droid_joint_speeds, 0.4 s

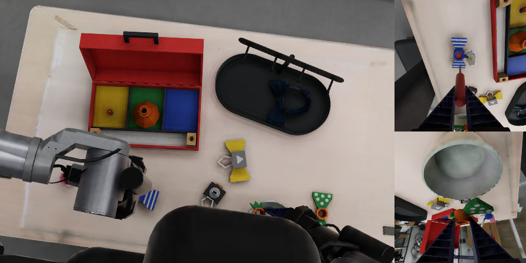R joints 29 -32 14 -121 -55 50 30, 171 -134 112, 28 51 -81, -86 50 2, 27. L joints -57 62 -83 -136 53 73 -87, 186 147 175, -1 -2 -100, 99 -11 0, 18. Camera 137 10 1222, 18 2 -98, 14 -99 0

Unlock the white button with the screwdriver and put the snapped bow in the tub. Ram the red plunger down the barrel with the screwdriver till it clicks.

[0.36, 0.19, -0.11, 0.00, 0.10, -0.30, 0.06, 1.00, 0.10, 0.13, 0.04, -0.04, -0.03, -0.04, 0.20, 1.00]
